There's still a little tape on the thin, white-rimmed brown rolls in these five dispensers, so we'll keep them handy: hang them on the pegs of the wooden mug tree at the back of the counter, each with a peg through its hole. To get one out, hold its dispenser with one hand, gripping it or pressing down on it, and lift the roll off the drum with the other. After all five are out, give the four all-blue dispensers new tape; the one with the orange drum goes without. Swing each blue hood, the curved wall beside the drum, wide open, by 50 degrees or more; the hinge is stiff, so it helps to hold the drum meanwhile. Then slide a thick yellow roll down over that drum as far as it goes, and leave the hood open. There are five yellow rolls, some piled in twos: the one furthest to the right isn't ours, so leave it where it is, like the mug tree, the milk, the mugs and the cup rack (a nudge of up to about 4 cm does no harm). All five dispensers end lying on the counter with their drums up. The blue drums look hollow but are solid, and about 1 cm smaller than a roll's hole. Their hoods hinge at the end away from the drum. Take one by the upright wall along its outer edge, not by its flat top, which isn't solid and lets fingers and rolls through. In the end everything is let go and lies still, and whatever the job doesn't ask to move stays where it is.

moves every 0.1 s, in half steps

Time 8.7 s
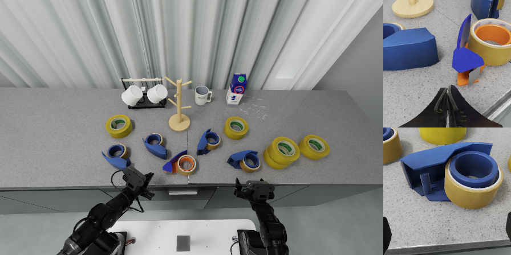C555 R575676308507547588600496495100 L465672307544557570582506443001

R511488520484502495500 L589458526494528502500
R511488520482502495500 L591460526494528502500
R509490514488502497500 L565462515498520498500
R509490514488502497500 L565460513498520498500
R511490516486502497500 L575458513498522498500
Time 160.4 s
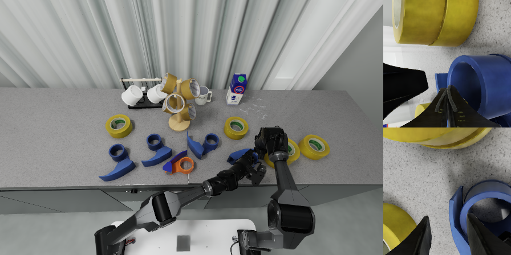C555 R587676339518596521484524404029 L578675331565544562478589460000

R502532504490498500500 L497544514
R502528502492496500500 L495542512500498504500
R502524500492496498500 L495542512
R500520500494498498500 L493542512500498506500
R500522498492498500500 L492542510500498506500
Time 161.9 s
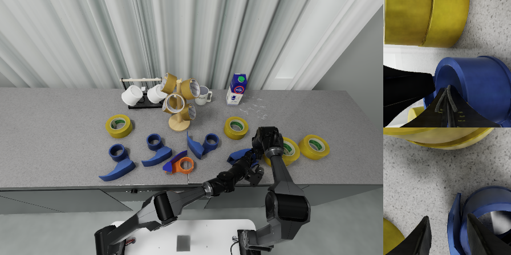C555 R587683341518597514485517403029 L579680332566542563479590461000

L490528508498496506500
L490528508498496506500
L490526508496496504500
L492524506498498506500
L492522506498498506500
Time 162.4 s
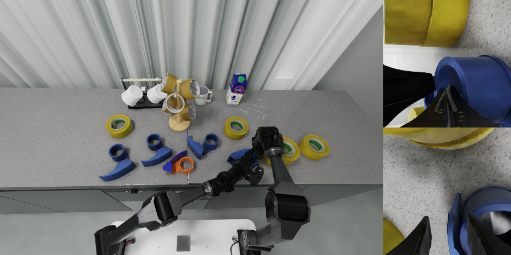C555 R588683341518597514486517402029 L579680332566542563479590462000

L492522506498498504500
L492520506
R496504506498494498481 L492520504496496504500
R493506512496486498481 L492520504496496504500
R491508518496480496490 L492520504496496504500
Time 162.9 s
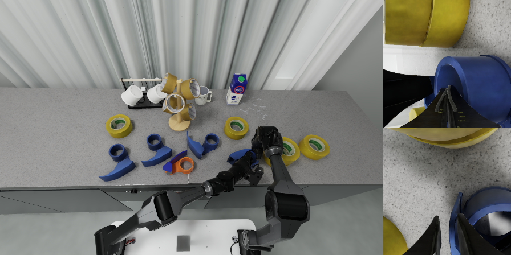C555 R587684342518597514490516402012 L579680332566541562479590462000

R489508521496476496500 L492518504498496506500
R481504527496468494500 L492520504498496506500
R475498533498462492500 L492520504498496504500
R470494537498456490500 L492520504498496504500
R466494536498454490500 L492520504496496504500
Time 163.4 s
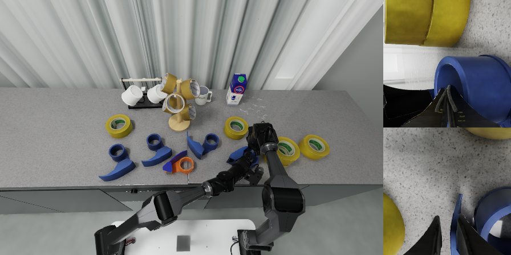C555 R585684346518597515512513402011 L579680332566541563479590462000

R463492534498454490500 L492520502496498506500
R463492530497454488500 L494520502498498506500
R461492526499454488500 L494520502498496506500
R461490524499454488500 L492520502496496504500
R459490522500454490500 L494518502496496504500
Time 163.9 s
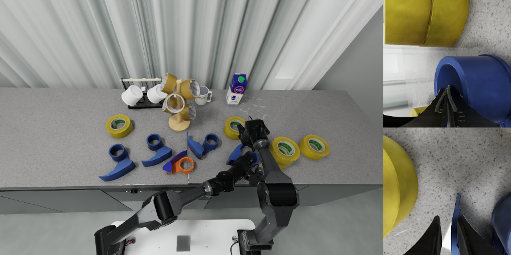C555 R579684352519596518544508411011 L579680332566541563479590463000

R457490522500454490500 L492520502496496504500
R455488520500454490500 L492520502496496504500
R455488518500454490500 L494520502496496504500
R455488514500456490500 L494520502496496504500
R458488510500460490500 L492518504496496504500
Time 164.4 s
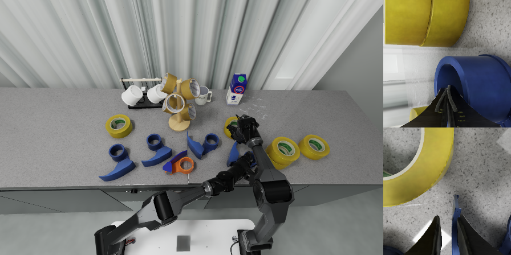C555 R570684356518596522573502432011 L579680332566541563479590463000

R468488505502470492500 L492520502496496504500
R474488503502476494500 L494520502496496504500
R478490503502480496500 L494520502496496504500
R478488503502480496500 L494518502496496504500
R478488503502482496500 L494520502496496504500
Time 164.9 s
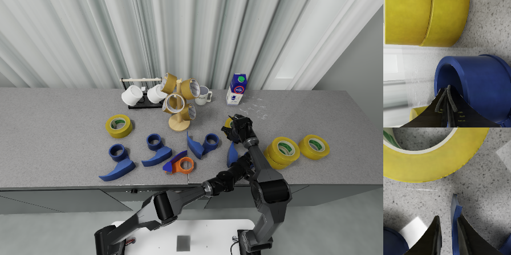C555 R566684357518595523584498445011 L579680332566541563479590463000

R478488503504484498500 L492520502496496504500
R486494503502490498500 L494520502496496504500
R492498502 L494520502496496504500
R494498504 L494520502496496504500
R496496504 L494520502496496504500
R496496504 L494518502496496504500
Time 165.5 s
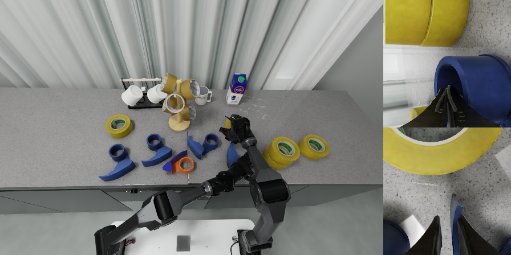C555 R565684357518595524586496450011 L579680332566541563479590463000

R496494504 L494520502496496504500
R496494504 L494520502496496504500
R496494504 L494520502496496504500
R496494502 L494520502496496504500
R496494502 L492520502496496504500
R496494502 L494520502496496504500
R498494502 L494520502496496504500
R500494500 L494518502496496504500
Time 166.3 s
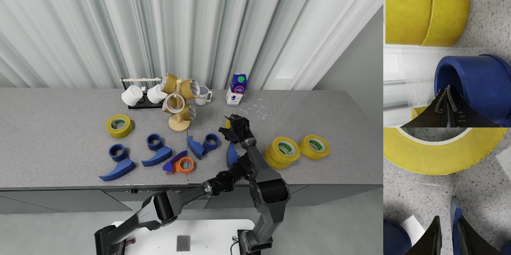C555 R564684357518595524587496450011 L579680332566541563479590463000

R500494500 L494518502496496504500
R500496500 L494520502496496504500
L494520502496496504500
L494518502496496504500
L494518502496496504500
R500500500498500500519 L494518502496496504500
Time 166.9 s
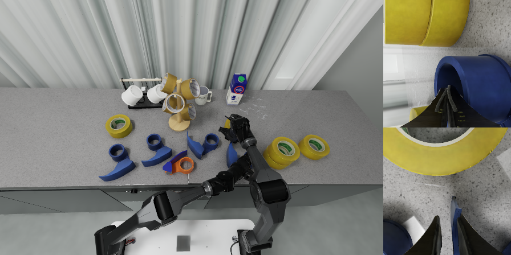C555 R564684358518595525587497450016 L579680332566541563479590463000

R500500498498500500519 L494520502496496504500
R500500498498500500510 L494520502496496504500
R502500498 L494518502496496504500
L494518502496496504500
L494518502496496504500
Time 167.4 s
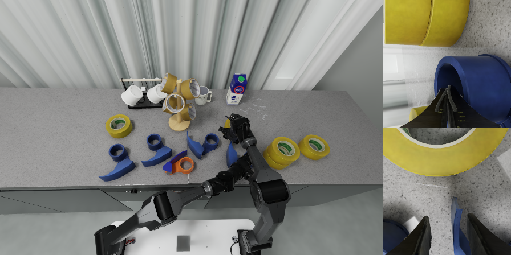C555 R564684358518595525587497450029 L579680332566541563479590463000

L494520502496496504500
R500496496500500500500 L496490500500498502500
R500490496 L500460500502500498500
R498484496504500502500 L504432498504502494500
R498484496 L504434498504500494500
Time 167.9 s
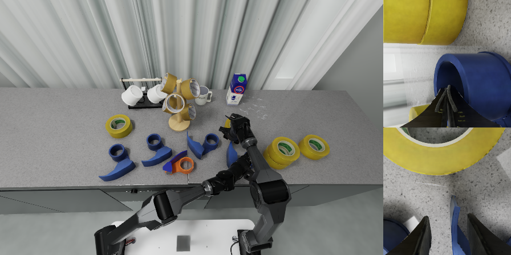C555 R564682357518595526587497450029 L578680333565544562477589462000

R496478496506498502500 L504408490505504488500
R496476496506498502500 L505380480509506484500
R496476496506498502500 L507370476511508481500
R500472494508498502527 L500366466511508481500
R504466492508498502527 L496370458509508482500
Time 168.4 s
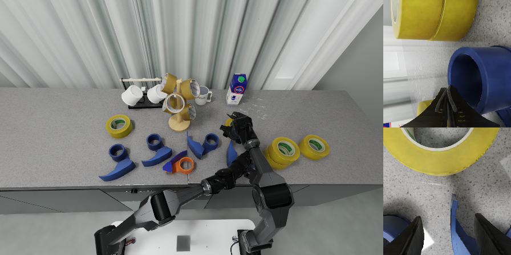C555 R564677357517594530587500451048 L576673332564543563476590462000

R518466489508498502514 L500394462507508484500
R532472489506500502500 L505416470505506486500
R547482488 L509440476504504490500
R554486490 L509452478502504492500
R558490489502502500500 L503450480500502490540
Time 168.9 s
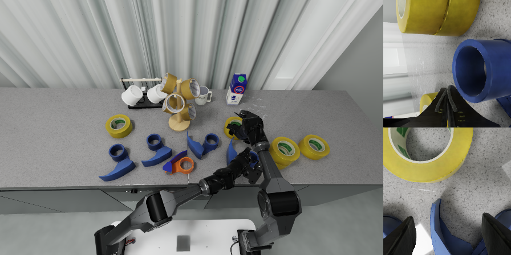C555 R572671355517593534587503450055 L573672332563545563476589461006

R557490487 L499450484500500490540
R557492487502502500500 L478440497493492486540
R557492487 L460424508489484482524
R555494487502502500500 L445414515487478479510
R553494488 L435412523485474477500
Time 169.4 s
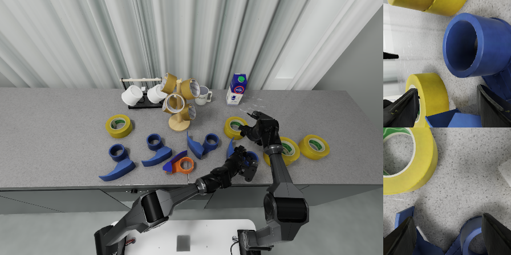C555 R583669352518592534586502449056 L566673334556551565479585451055

R536498492 L455420514491484478500
R534498492502502500500 L455428514491482478500
R536498490 L449432516491480478500
R532500491 L456434512493484480500
R536500490500502500500 L451434516493482480500
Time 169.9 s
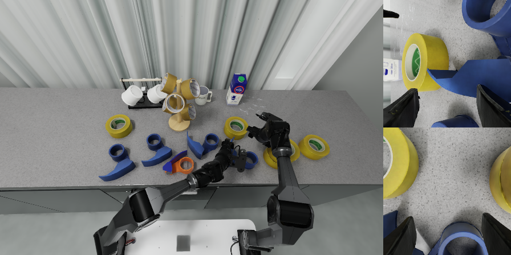C555 R591667349519592534585502447056 L553670339546556569494579440055

R538500488 L443438519491478478500
R532502491500502500500 L453442514493480480500
R534502488 L449444516493478480500
R535502486502502500500 L443446517491478480500
R532502489 L451448514493482482500
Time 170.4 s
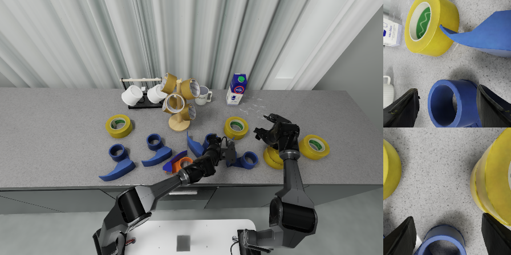C555 R598665346521592534584500446056 L540669344536561571511573432055

R534502488502502500500 L447448516493480482500
R536500490 L441450519493476480500
R534502492502502502500 L449454516495480482500
R534502492502502502500 L445456519495478482500
R536504490502502500500 L441458519495476482500
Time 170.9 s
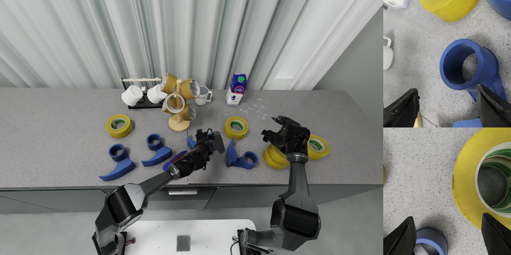C555 R606664342523591533583500444056 L526667349527565571528565429055

R532504491 L449458514497480484500
R534504490502502500500 L445460517497478484500
R536502490 L441462519497476482500
R532504493502502502500 L449464516497478484500
R534502492502502502500 L445464519497478484500
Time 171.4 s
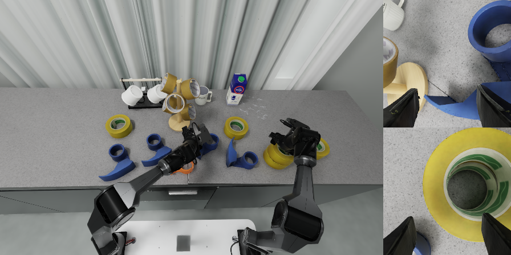C555 R614663338525591533582498442056 L510667353516570570549556433055

R536502490504502500500 L439466519497476484500
R532500493 L447466516499478486500
R532498493504502500500 L443468517497476486500
R534500492 L439470519497476484500
R530500495504502502500 L447472516499480486500
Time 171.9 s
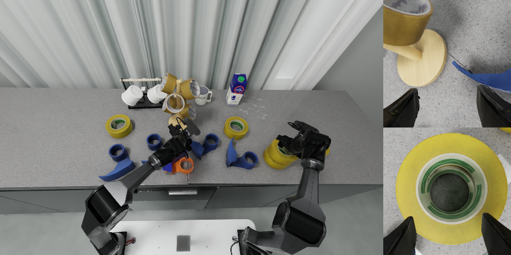C555 R621662334527591532581497441056 L495666357507574567566547441055

R532498495504502500500 L443472519499478486500
R534496492506502500500 L439472519499476486500
R530494495506502500500 L447472516499478488500
R530494495506502500500 L443474517499476488500
R532494497506502500500 L437476517499474486500
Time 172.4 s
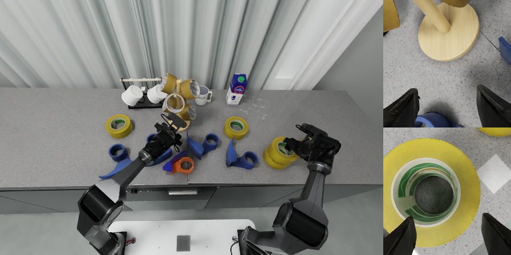C555 R626661330528591532579497439056 L482666359500577563578539452055

R528494499506502500500 L445474517501478488500
R524494501506502500500 L441474517501476488500
R522496501506502500500 L437478517499476488500
R518498503506500502500 L445478517501478488500
R512500507506500502500 L441476519501476488500
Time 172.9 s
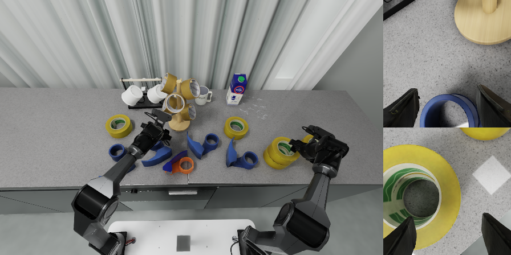C555 R631660327530590532578496438056 L467667362492581558590531469055

R506500510506500502500 L437474519501474486500
R505500512 L447472518503478488500
R503500512 L443474521503478488500
R502502510 L437476521503476488500
R502502510504500502500 L445478521504478490500
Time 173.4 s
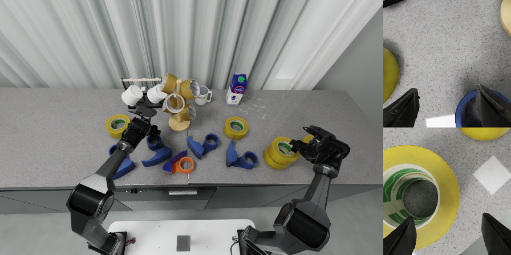C555 R631659327530590532578496438056 L453667364488584552597522487055

R502502508 L441480521502476490500
R504502508 L437484523501474488500
R504502508 L447488520502478490500
R502504508 L441488521502478490500
R502504506502500500500 L437488521502476490500
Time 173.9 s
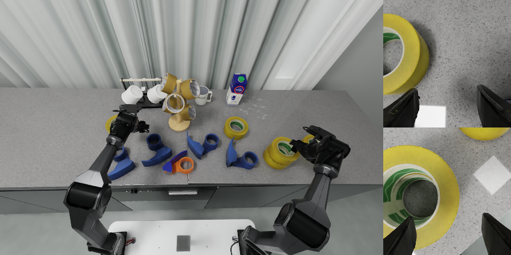C555 R631659327529590532578497438056 L436667366483587546599514509055

R502504506 L447486520504480490500
R502504506 L441486519504478490500
R502504506 L437488519504476490500
R502504504 L447486518504478492500
R502506504 L441488517504478490500
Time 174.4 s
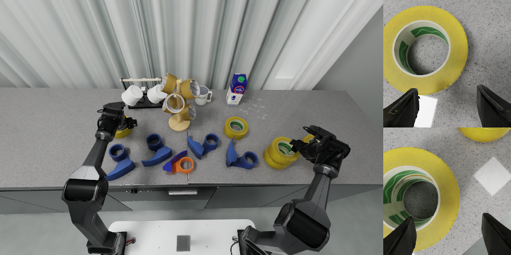C555 R632659328530590533578497438056 L422668368481589541595508529055

R502506502498500502500 L437488517503476488500
R502504502 L449488516506480490500
R500504500 L451488514506482492500
L457488516506484494500
L463486516506486494500
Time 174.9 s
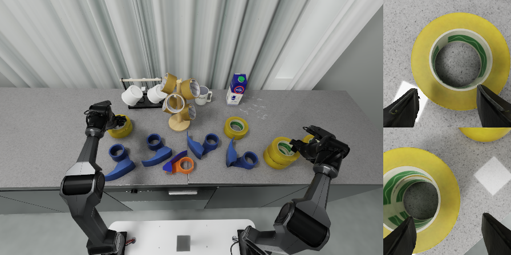C555 R632660328529590533578497438056 L409669369480591536589501545055

L473484515506490496500
L479484513506492496500
L485482513506494498500
L487482513506496498500
L489482513506498498500
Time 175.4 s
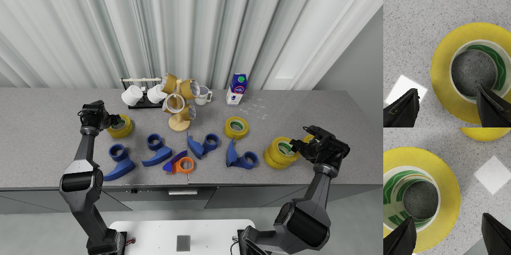C555 R632660328529590532578497438056 L403670369480592534585499553055

L491482512506498498500
L493482512506498498500
L499482512506500500500
R500498500 L504482510
L506484508504504502500
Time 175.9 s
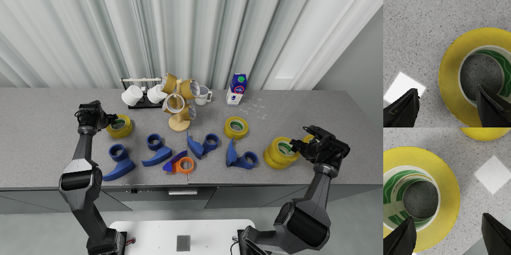C555 R632660328529590532578497438056 L400670370480592533583498556055

L508484508
L508484508
L508482510504504502500
L508482510504504502500
L508482510506504502500
L509480512506504502500
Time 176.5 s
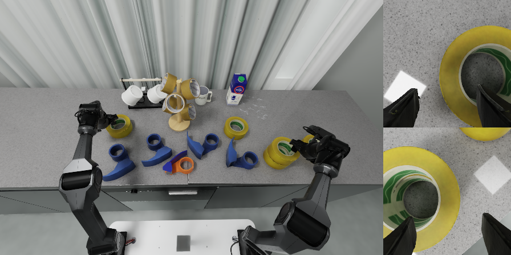C555 R632660328529590532578497438056 L400670369480593532583498556055

L506482510506504502500
L504484508506504502500
L504492506
L504492504
L504492504
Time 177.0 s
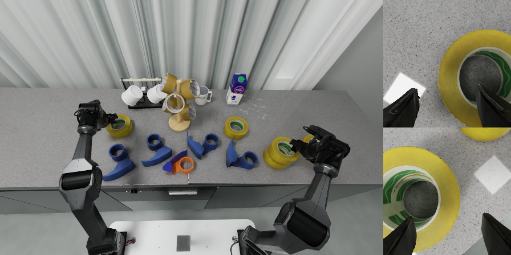C555 R632660328529590532578497438056 L400669370480592534583498555055

L504494504
L504496504
hold
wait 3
L498516504496498498500
L494534510494498498500
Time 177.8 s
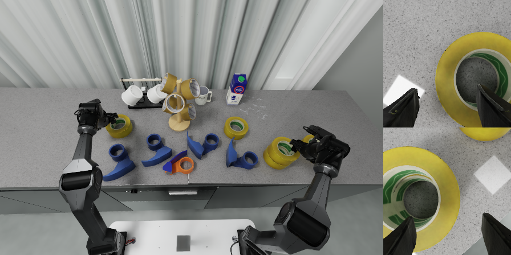C555 R632660328529590532578497438056 L401669371480592535584497555055

L493548514490498498500
L491556514488498499500
L490544510490498498500
L492536506492498498500
L492532502494498498500
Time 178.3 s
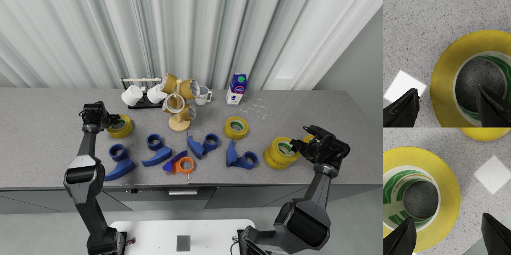C555 R632660328529590532578497438056 L400676374481593531584499555055

L492528500494498498500
L490528500494498498500
L490530500494498498500
L490528502494498500500
L490526502494498500500
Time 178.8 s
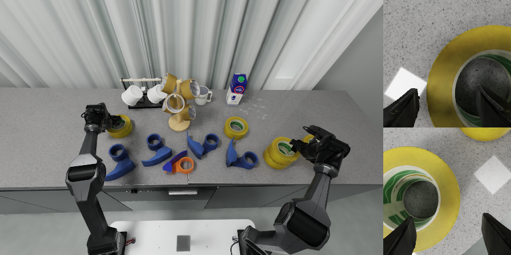C555 R632660328529590532578497438056 L400680374482594529584500555055

L492520500
L492512498
L492508498
L490508498498498500460
L490508498498498500460
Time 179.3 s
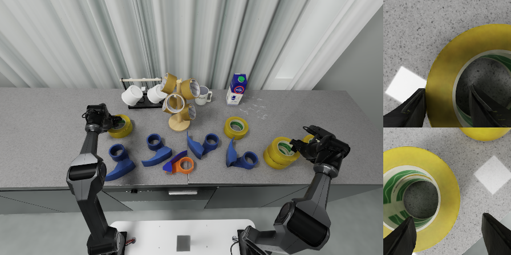C555 R632660328529590532578497438056 L400682374482594528584500555035

L490510500498498500472
L494512500498498500484
L496510500498498500484
L496510500498498500484
L496510500
L496510500
L496510498
L496510498
L496510498
L496510498
L496508498
L498508498
L498508498
L498508498
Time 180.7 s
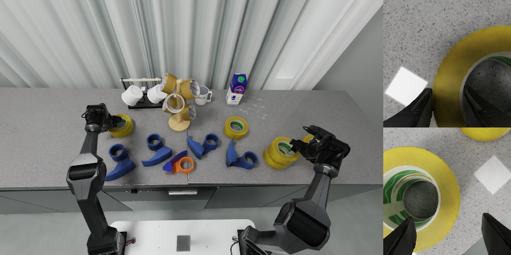C555 R632660328529590532578497438056 L400682375482594528583500555029

L494484502504500502490
L492462508510502504490
L491428512518502507490
L489398517528502509490
L496386492528504509490
L505376468528506507490
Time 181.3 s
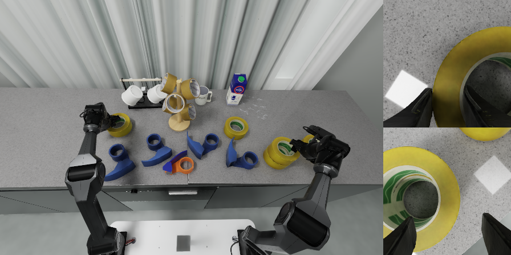C555 R632660328529590532578497438056 L398678374480593531583500555029

L511380443524506505490
L515394431520506505490
L516414445518506503490
L518428445516506503490
L519434439516506503490
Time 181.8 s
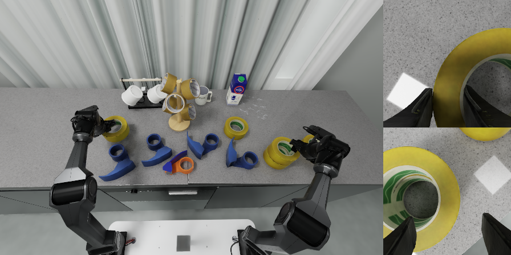C555 R632660328529590532578497438056 L400669361479592534584499553029

L519438441516506501490
L519442437516506501490
L521448435516506503490
L519456443516506501490
L520462445516506501490
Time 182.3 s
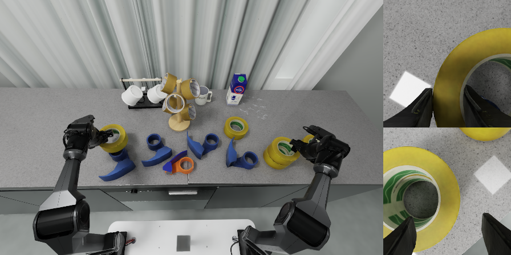C555 R632660328529590532578497438056 L403665343479591535586499552028

L520468451514506501490
L518470463514506501490
L513480487510506502490
L512488507508506500490
L511498518504504498490
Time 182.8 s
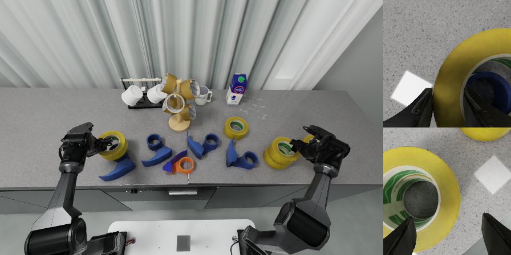C555 R632660328529590532578497438056 L405664335479591536586500551028

L509504520
L507508520502504498490
L507504520
L509498516504502498490
L509490512
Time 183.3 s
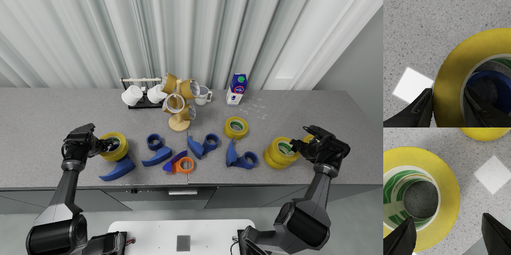C555 R632660328529590532578497438056 L405668335480592533586501551028

L510488508504502498490
L512490501502502496490
L516490497
L516490495502502496490
L514488497
L512484501
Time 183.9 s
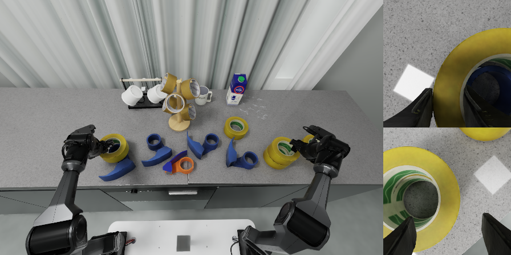C555 R632660328529590532578497438056 L405669334480593531586501551028

L512482503
L512482505
L512482505
L512482505
L510484506
L506486508
L502490506
